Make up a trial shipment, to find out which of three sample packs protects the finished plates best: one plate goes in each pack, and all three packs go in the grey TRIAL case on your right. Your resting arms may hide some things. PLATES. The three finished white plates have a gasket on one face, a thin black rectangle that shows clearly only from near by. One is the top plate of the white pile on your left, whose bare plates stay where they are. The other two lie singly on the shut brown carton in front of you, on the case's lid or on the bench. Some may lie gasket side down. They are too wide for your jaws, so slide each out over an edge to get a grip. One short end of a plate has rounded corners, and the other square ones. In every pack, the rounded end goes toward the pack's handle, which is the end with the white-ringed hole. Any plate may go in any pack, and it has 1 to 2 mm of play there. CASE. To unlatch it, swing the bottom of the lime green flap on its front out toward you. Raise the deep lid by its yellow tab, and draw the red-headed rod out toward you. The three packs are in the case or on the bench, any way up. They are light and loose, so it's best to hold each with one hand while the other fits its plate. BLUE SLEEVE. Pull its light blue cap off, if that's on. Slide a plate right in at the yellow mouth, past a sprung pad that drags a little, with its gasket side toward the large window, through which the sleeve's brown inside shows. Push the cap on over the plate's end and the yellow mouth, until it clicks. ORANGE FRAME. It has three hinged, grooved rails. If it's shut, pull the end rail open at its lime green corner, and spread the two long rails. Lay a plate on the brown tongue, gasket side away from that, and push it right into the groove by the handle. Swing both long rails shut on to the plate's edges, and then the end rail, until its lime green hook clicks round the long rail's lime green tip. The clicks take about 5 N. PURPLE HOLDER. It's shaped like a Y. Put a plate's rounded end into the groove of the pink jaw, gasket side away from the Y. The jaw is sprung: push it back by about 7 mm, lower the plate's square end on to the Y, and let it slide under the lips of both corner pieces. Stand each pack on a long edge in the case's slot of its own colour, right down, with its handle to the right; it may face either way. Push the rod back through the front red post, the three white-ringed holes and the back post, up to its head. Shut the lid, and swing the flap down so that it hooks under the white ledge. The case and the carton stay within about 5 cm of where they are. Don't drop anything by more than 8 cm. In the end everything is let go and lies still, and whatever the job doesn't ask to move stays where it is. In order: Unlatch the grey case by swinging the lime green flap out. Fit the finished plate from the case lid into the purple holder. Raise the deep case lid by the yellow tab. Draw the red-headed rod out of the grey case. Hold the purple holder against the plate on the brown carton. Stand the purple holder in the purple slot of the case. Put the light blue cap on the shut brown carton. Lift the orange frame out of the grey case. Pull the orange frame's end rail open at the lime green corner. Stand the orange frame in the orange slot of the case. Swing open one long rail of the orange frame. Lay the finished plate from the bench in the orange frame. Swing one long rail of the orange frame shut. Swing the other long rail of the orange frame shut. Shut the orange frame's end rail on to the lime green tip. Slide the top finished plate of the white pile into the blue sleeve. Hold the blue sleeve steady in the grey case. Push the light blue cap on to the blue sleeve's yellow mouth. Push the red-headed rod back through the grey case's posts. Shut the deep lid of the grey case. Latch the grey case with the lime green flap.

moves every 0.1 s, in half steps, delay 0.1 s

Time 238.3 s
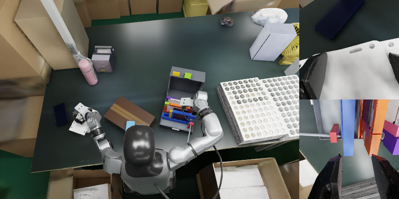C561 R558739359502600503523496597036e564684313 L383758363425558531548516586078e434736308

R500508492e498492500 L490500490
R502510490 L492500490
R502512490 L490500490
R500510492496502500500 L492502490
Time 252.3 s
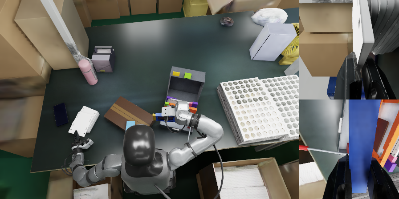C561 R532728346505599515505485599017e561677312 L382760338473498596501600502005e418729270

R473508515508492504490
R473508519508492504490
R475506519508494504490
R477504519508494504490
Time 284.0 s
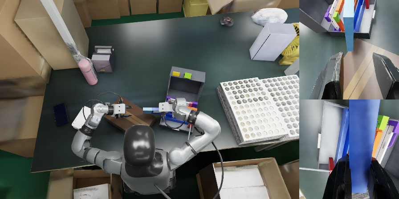C561 R527731358495596526501474597017e560679315 L470720352580556521505530405036e414709303

R532502497494504502490
R532502497492504502490
R530502497492502502490
R530502497492504502490
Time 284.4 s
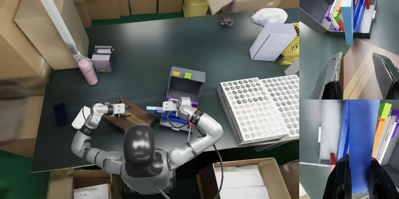C561 R533731358495597524505477597017e562679312 L470720352580555522505530405036e414709302

R532504497494504502490
R530506497492504502490
R530506497492502502490
R532506497492504502490
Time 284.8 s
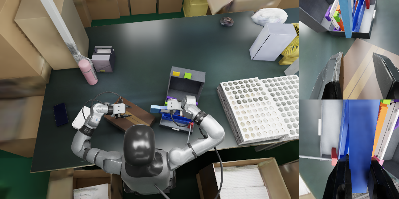C561 R539731358495598521508480598017e564680310 L470721352580555522505529405036e414709302

R532506495492504502490
R530506495492504502490
R532506495492504502490
R530506497492504502490
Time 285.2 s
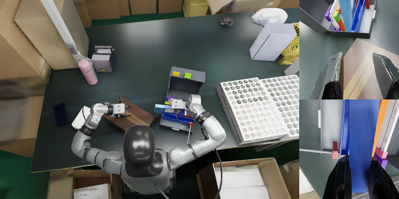C561 R545731358495598517511483598017e565680308 L470721352580555522505529405036e414709302

R530510497492506504490
R526514497492506504490
R526514495492506504490
R522514495492504504490
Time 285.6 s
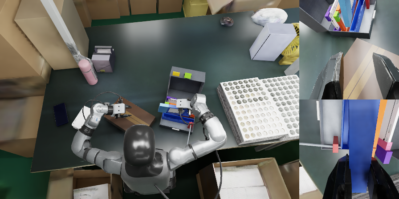C561 R550733358494599514515487598017e566681307 L470721352580555522505529405036e414709302

R520512495492504504490
R518512497492504504490
R516512497494504504490
R512512497494504502490
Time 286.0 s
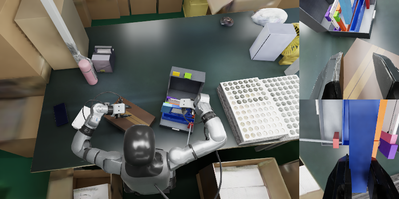C561 R555735358494599511518490598017e566682307 L470720352580555522505529405036e414709302

R508510494494502502490
R504512494494502504490
R502514496494502504490
R498514496494502504490
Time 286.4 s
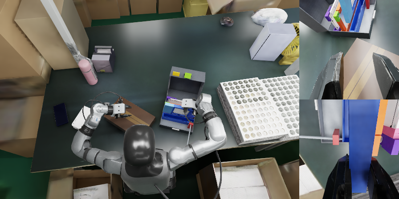C561 R557736358494599510521492598017e566682307 L470720352580555522505529405036e414709302

R496514496494502504490
R496514496496502504490
R496514496496502504490
R496512496496502504490
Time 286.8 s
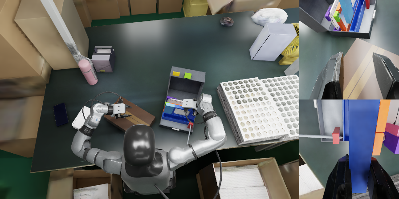C561 R558738357494600508522493597017e566683308 L470720352580555522505529405036e414709302

R496512496494502504490
R496514496494502506490
R494514496494500506490
R494514496496502506490
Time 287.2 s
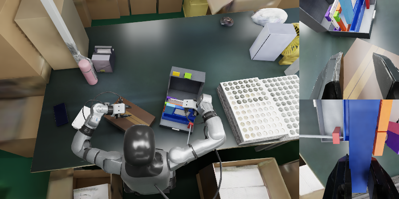C561 R559740357494600506523495597017e566683309 L470720352580555522505529405036e414709302

R494512496496502504490
R496512496496502504490
R494508496
R494506496
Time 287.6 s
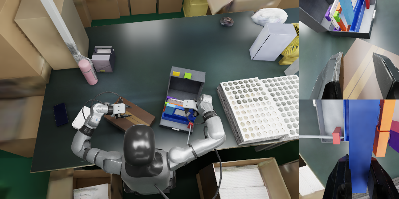C561 R559741357494600505524496597017e566684309 L470720352580555522505529405036e414709302

R492504496
R492504496
R492504496
R494504498
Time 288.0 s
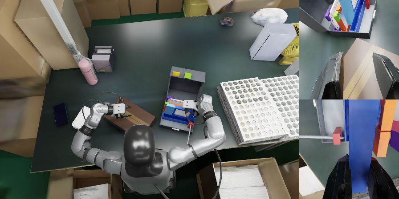C561 R559741357493600505525497597017e566684309 L470720352580555522505529405036e414709302

R496502498
hold
hold
hold
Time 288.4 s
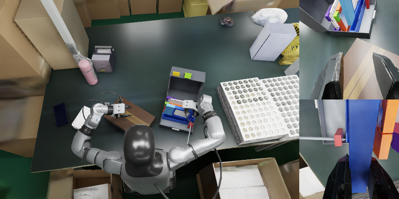C561 R558742357492600504524498597017e566684309 L470720352580555522505529405036e414709302

R500508498
R498516498498500502490
R500520498
R500520502
R502520502
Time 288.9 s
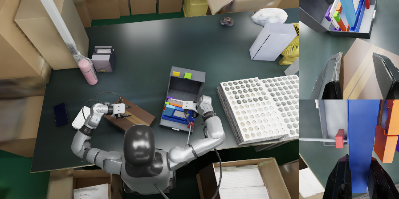C561 R558744356491600503524499597017e566685310 L470720352580555522505529405036e414709302

R500520502
R506516500
R510510498
R510506498
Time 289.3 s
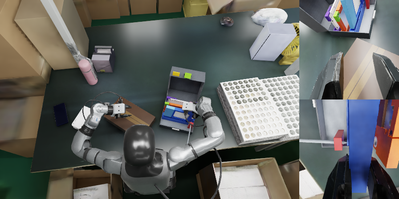C561 R559748356491600503524499597017e566686310 L470720352580555522505529405036e414709302

R506504498500502498490
R502504500498502494490
R500504500498502492490
R498504502498500490490
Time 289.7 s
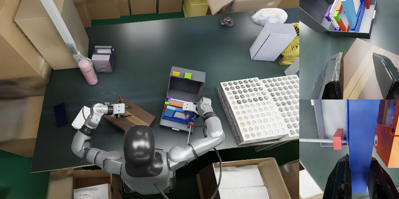C561 R559749356492600503525499597017e566686311 L470720352580555522505529405036e414709302

R494504502498500490490
R494508502496500490490
R496510502496500490490
R498508500498500492490
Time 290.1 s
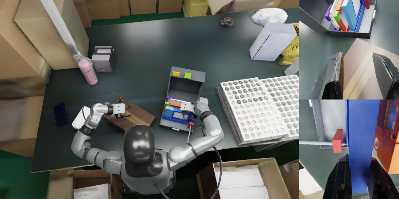C561 R558750357497600502525499597017e565686312 L470720352580555522505529405036e414709302

R498508500
R498508500
R500510500
R498512500
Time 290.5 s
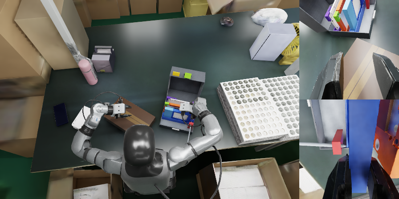C561 R557751357499600502525499597017e564687313 L470720352580555522505529405036e414709302

R500510500
R502508500
R502508500
R500510500
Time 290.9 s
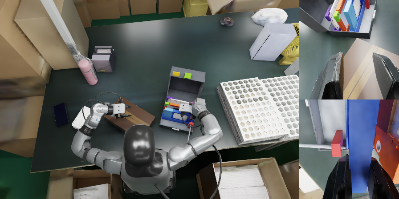C561 R557753357500600501525499597017e564687314 L470720352580555522505529405036e414709302

R500512500
R500510500
R500508500
R500506500
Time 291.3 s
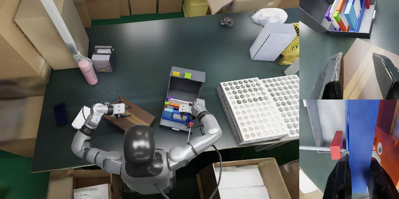C561 R557754357500600502525498597017e564688314 L470720352580555522505529405036e414709302

R502508500
R502508500
R500506500
hold
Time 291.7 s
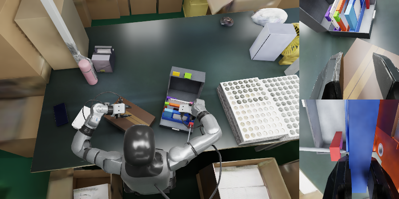C561 R557755357500600501525499597017e564688315 L470720352580555522505529405036e414709302

hold
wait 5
R500502500500500500515
R500502500500500500515
R502478498500498500512
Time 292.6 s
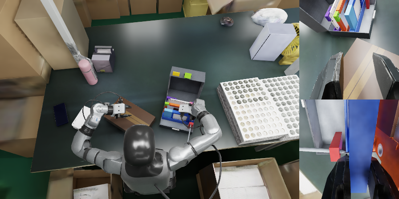C561 R557756357500600502525498597024e564688314 L470720352580555522505529405036e414709302

R504452498
R504432498
R504430498
R500452500504498506506
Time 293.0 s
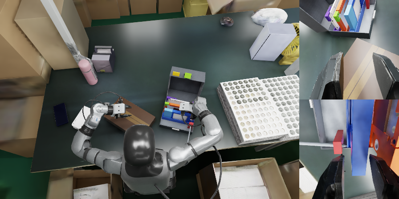C561 R557748357499600501525499597030e564686313 L470720352580555522505529405036e414709302

R496472504507498516506
R490484510513496529500
R483484511516496539500
R481480515518496543500
